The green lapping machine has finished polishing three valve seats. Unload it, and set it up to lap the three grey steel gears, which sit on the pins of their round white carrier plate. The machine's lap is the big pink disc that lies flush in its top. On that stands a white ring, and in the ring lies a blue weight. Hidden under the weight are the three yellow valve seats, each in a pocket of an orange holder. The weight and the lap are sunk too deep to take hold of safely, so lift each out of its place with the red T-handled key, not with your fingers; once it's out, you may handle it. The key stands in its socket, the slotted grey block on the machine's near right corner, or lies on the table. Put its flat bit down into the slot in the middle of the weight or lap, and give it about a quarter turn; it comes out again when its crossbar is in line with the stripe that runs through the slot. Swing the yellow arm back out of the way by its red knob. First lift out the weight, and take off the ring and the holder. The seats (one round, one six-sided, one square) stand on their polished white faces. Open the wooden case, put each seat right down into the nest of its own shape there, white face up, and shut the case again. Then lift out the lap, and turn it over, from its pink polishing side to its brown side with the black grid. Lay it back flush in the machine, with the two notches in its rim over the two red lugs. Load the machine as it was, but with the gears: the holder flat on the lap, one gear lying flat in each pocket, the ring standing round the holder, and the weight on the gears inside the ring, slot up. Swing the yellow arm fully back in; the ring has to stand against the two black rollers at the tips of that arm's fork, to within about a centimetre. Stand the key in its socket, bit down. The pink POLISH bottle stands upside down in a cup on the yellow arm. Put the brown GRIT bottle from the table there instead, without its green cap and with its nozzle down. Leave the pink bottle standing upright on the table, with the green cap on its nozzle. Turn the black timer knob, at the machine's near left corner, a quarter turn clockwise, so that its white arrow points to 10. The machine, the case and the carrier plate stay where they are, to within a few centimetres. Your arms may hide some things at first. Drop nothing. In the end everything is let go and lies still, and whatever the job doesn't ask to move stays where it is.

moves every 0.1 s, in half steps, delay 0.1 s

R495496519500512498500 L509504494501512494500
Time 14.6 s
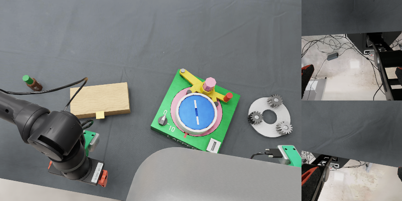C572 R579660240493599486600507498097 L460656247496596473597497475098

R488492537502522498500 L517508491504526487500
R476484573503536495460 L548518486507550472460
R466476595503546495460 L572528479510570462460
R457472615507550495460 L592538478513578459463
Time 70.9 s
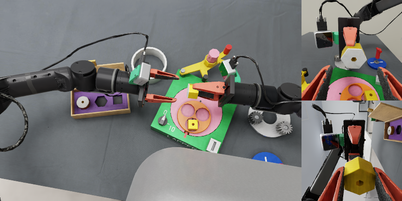C572 R529644301401500512500600501035 L518645303599501485485499401053

L520494497
L537490493
L549490488
L549492488
L533498494
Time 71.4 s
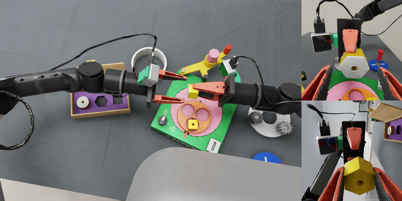C572 R529644301401500512500600501035 L525644302599501485485500401053

L520500499
L509500503500502500472
L503502504500500500472
L503500504500500500484
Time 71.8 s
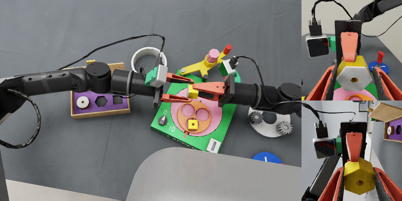C572 R529644301401500512500600501035 L528644301599500485485499401040

L502500502500500500487
L500500502500500500487
L500500502500500500487
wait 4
R500500500500500500514
R500500500500500500514
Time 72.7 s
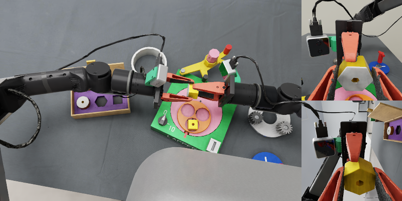C572 R529644301401500512501600501037 L528644301599500485485499401040

R500500500500500500510
hold
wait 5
R520500501
R541500503
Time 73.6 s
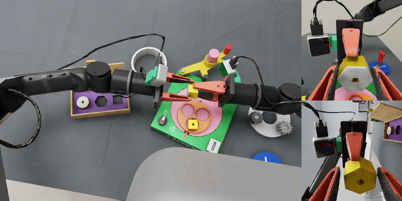C572 R529644301401500512500600501047 L528644302599500485485499401040

R551500503507494493500 L479498508
R554502505514490485500 L456496518
R530502497535474468500 L425510523522518523490
R510508488549458453500 L398526530544532545490
